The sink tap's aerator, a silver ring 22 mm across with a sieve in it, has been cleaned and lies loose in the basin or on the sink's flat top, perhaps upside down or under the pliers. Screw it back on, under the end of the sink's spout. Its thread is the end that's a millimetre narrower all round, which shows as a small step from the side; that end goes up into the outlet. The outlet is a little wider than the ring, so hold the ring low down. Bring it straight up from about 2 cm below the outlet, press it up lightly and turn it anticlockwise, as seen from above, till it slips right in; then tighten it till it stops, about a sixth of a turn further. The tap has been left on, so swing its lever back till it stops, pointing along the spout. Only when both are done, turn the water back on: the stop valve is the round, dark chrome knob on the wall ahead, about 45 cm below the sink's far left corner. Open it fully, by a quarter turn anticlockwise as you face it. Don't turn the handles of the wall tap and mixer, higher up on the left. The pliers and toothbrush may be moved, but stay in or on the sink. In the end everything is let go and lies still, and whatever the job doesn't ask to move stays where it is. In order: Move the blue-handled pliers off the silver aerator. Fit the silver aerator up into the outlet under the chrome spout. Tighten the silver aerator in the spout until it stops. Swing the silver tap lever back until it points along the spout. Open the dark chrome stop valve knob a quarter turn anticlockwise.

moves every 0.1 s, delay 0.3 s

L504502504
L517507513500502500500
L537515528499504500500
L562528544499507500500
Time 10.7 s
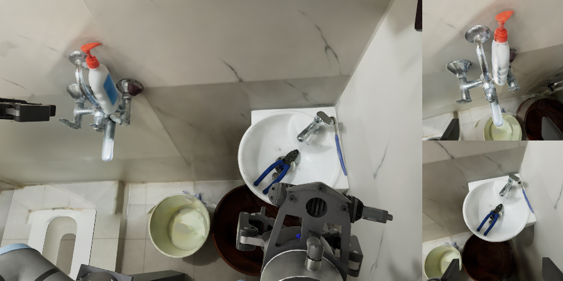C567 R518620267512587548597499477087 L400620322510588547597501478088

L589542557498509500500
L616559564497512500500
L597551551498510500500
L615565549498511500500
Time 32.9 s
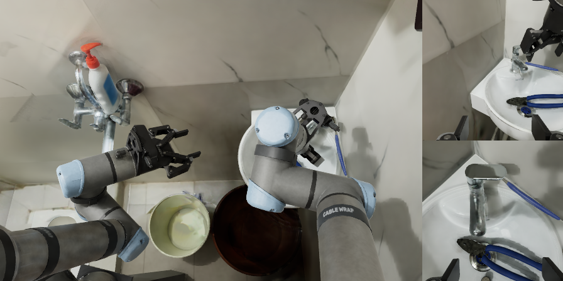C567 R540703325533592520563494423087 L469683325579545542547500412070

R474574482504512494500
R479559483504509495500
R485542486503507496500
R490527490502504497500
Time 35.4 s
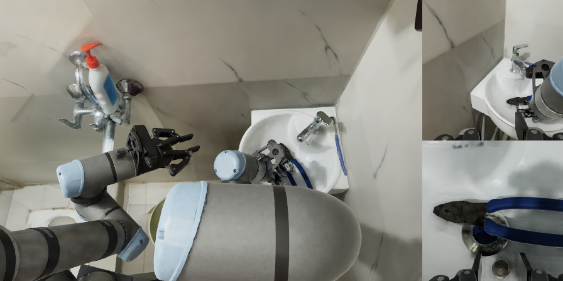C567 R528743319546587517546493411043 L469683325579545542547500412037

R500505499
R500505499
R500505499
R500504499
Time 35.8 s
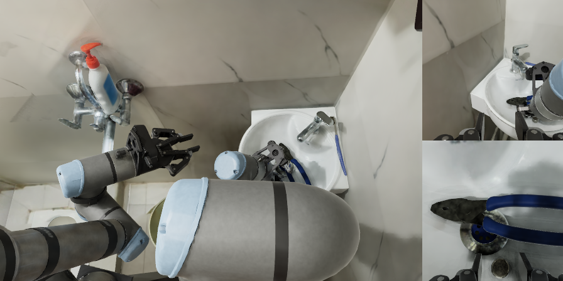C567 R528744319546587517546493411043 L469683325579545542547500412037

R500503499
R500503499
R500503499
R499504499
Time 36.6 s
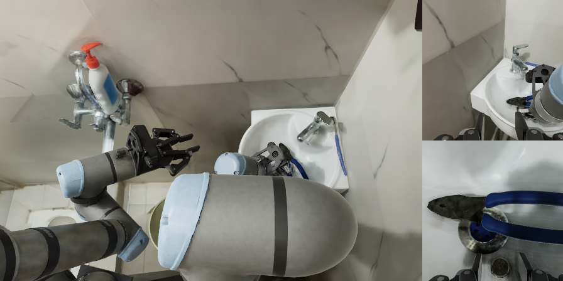C567 R528746318546587517546493411043 L469683325579545542547500412037

hold
hold
hold
hold
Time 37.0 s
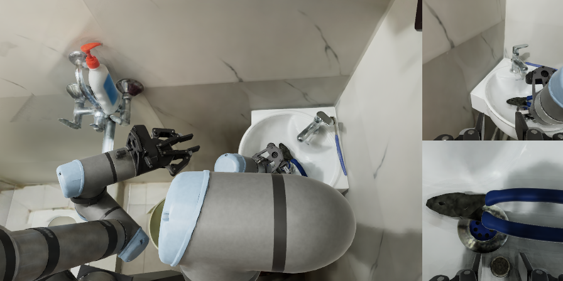C567 R528747318546587517546493411043 L469683325579545542547500412037

hold
R500500500500500500460
R500500500500500500460
R500499501500500500460
hold
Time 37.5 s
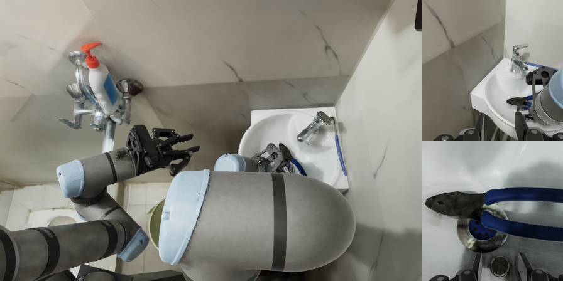C567 R528748318546587517546493411043 L469683325579545542547500412037

R500499501500500500469
R500500501500500500479
R500500501500500500479
R500500501500500500479
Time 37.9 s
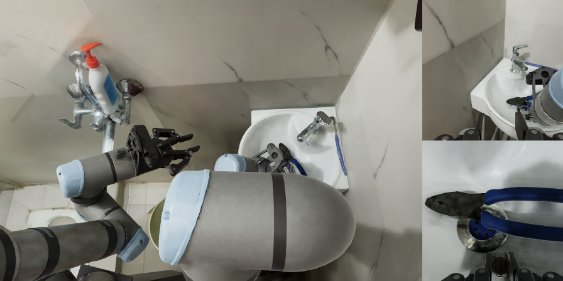C567 R528748318546587517546493411021 L469683325579545542547500412037

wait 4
R500497500
R501494500
R501488500
R501483500
R500482500
R500480499
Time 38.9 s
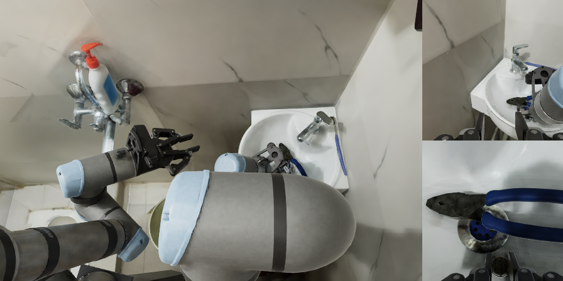C567 R528747318546587516546493411021 L469683325579545542547500412037

R500479499
R500480499
R500485499
R500490499
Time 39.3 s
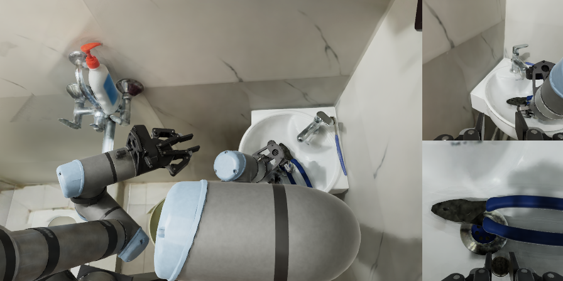C567 R528743319546587517546493411021 L469683325579545542547500412037

R500495499
R500497499
hold
hold
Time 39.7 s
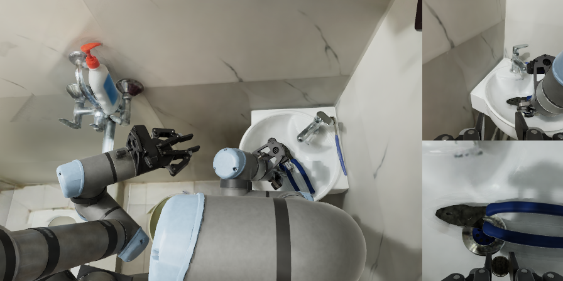C567 R528739319546587517546493411021 L469683325579545542547500412037

hold
hold
hold
hold
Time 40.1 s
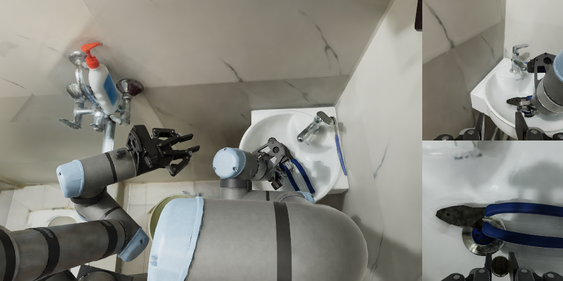C567 R528738318546587517546493411021 L469683325579545542547500412037

R500499500499497501490
R500496501498494502490
R500492501496489504490
R499486503495485506490
R498481503494480507490
R497477504494476508490
R497473504495472509490
R496469504496468509490
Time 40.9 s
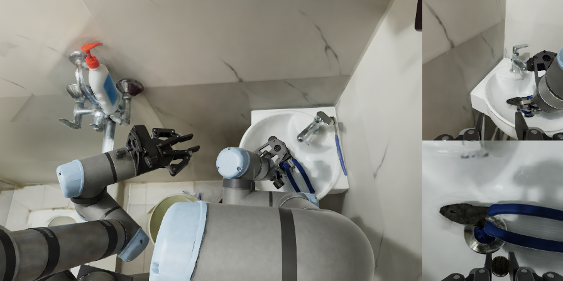C567 R528737319542589518553492415021 L469683325579545542547500412037

R495465504497465509490
R494461504498463508490
R493459503500461507490
R492457503502460506490
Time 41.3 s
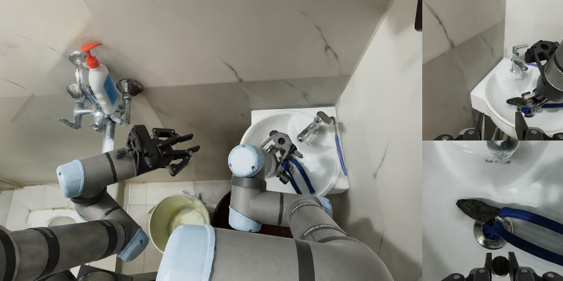C567 R527731320531592521570492429021 L469683325579545542547500412037

R492455503505460505490
R492455502507460504490
R492455502508462503490
R492457501509464501490
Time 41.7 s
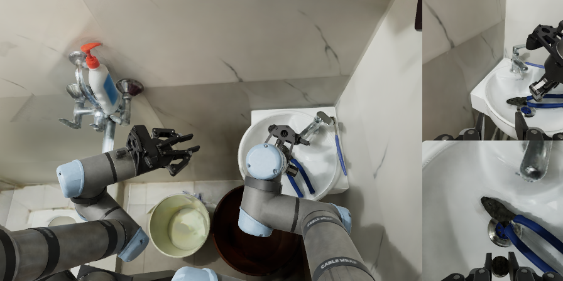C567 R526721321517594529589497455021 L469683325579545542547500412037

R492460501510467500490
R492463500510471499490
R493468500509475498490
R494474500508480498490
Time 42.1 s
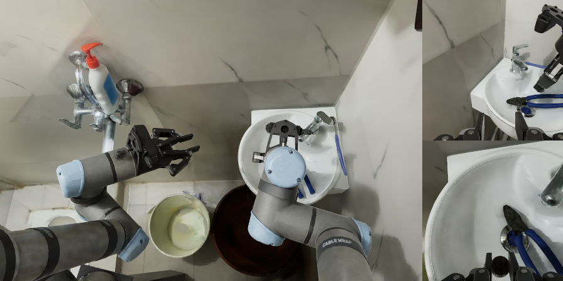C567 R524711321504593538599502486021 L469683325579545542547500412037

R496481500506485498490
R497488499504491499490
R498493499502495500490
R499496499
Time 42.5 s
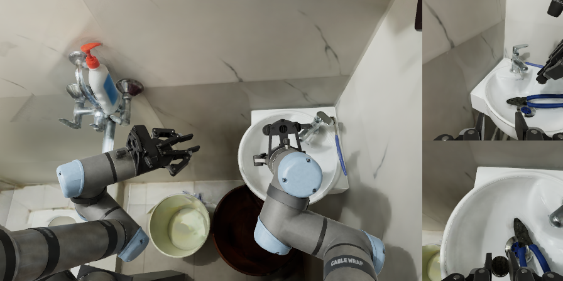C567 R522703321496589545600501508021 L469683325579545542547500412037

R500498500
hold
hold
L511504500499503500500
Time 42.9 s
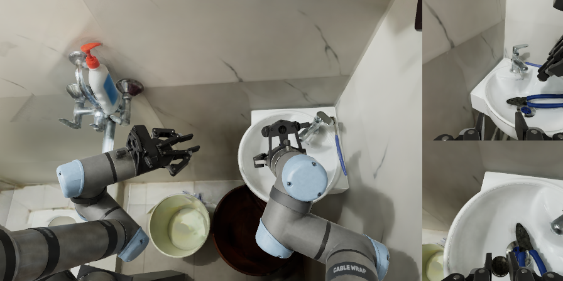C567 R522701321494588547599500513021 L469683325579545542547500412037

L538515499496509498500
L573532495491518497500
L604551488487527496500
L620566480484532495500
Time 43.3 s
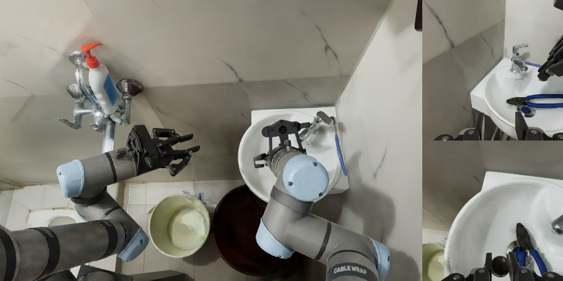C567 R522701321493588546599501514021 L469683325579546541547500412037

L596556481487526496500
L587558477487525496500
L565548479490520496500
L545535484493514497500
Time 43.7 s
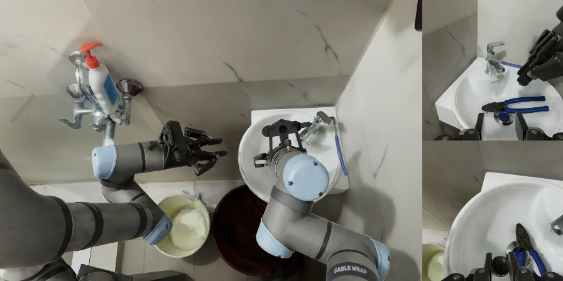C567 R522700321493588547599500514021 L491693323586546522529490405037

L528523489495509498500
L515512493497505499500
L507506497
L503502498
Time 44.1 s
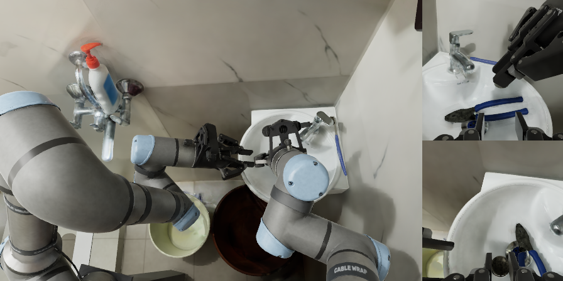C567 R522700321493588547599500514021 L508705319590544502512481402037

hold
hold
hold
hold
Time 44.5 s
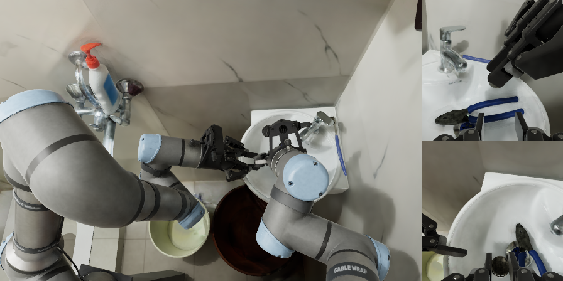C567 R522700321493588547599500514021 L511707317590544498508479403037

hold
L504500501
L509501501500498500500
L513502502
L515502502500497501500
L513502502
L512502502
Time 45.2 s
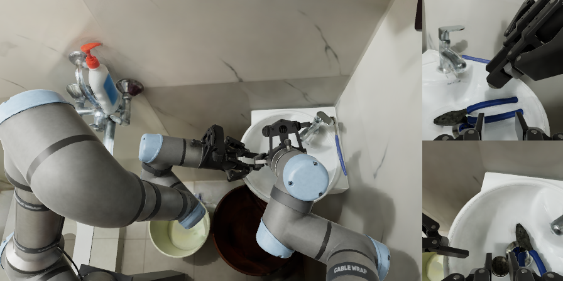C567 R522701321493588547599500514021 L512708317590544498509479403037

L512502502501498500500
L511502502
L511502502500498500500
L511501502
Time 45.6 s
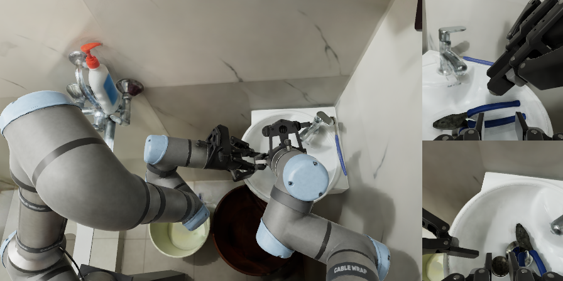C567 R522701321493588547599500514021 L515708318590544500511479403037

L510501501
L509501501500498500500
L507501501
L506499502
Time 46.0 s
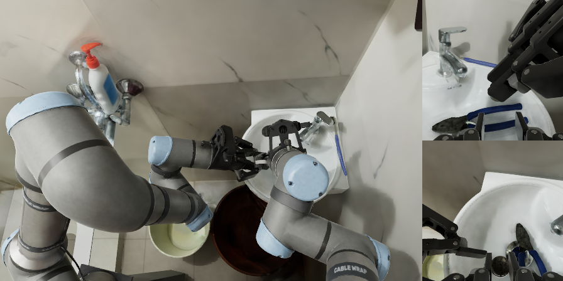C567 R522701321493588546599500514021 L517709318590544501512479403037

L506496502
L507494503
L507493503
L508491503
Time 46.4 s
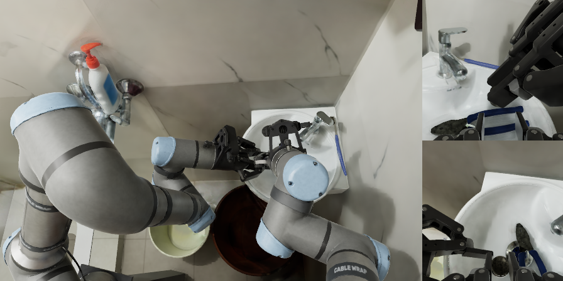C567 R522701321493588546599500514021 L519709318589545502513479403037

L508490503
L506492503
L505493502
L503495502
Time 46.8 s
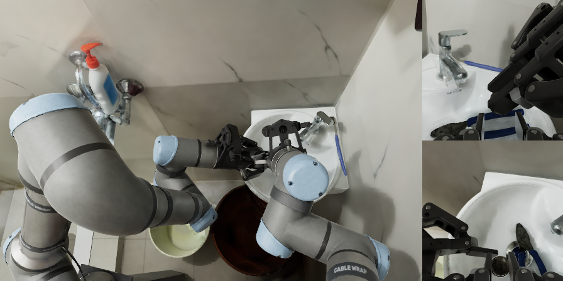C567 R522701321493588546599500514021 L521708319589545502513479403037

L502496501
L501497501
L500498501
L500498501
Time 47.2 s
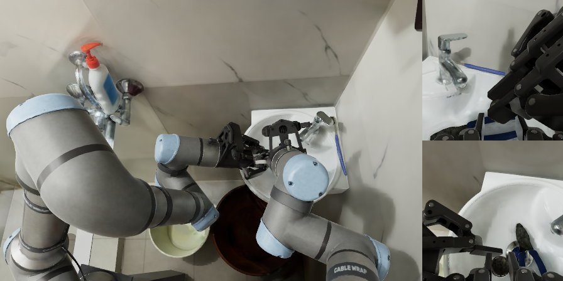C567 R522701321493588546599500514021 L522707319589545502513479403037

hold
hold
hold
hold
hold
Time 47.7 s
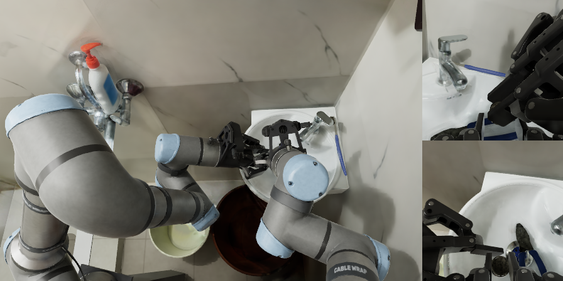C567 R522701321493588546599500514021 L522706319589545503513479403037

L500501500500500500463
L500501500500500500463
L500501500500500500463
hold
L500501500500500500478
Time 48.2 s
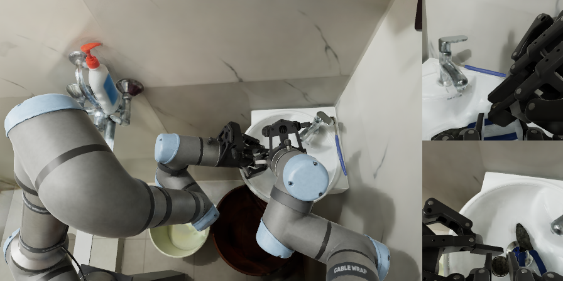C567 R522701321493588546599500514021 L522706319590544503513479403037

L500501500500500500479
L500501500500500501479
L500501500500500501479
hold
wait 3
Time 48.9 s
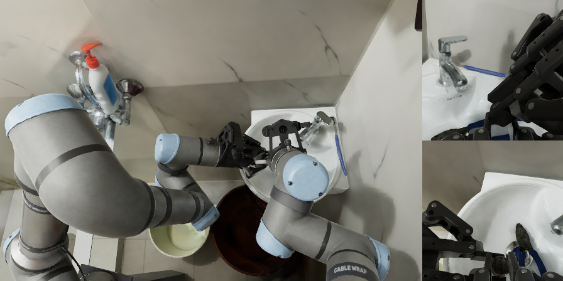C567 R522701321493588546599500514021 L522706319590544503513479403021

hold
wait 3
R499500500500500500514
R499500500500500500507
R499500500500500500507
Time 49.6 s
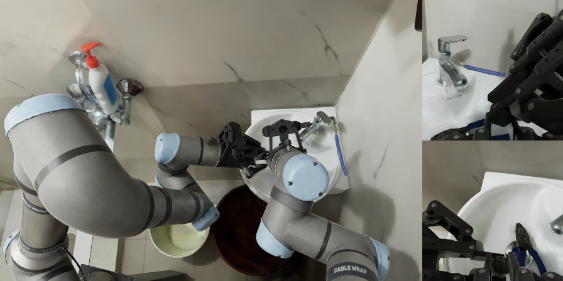C567 R522701321493588546599500514021 L522706319589545503513479403021

R499499500500500500507
hold
hold
R500494501
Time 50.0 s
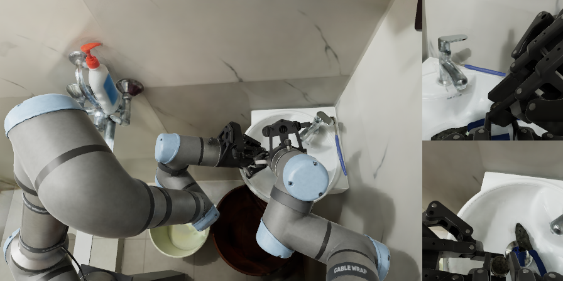C567 R522700321493588547599500513027 L522706319589545503513479403021

R499488502
R499486503
R500482504
R500479505
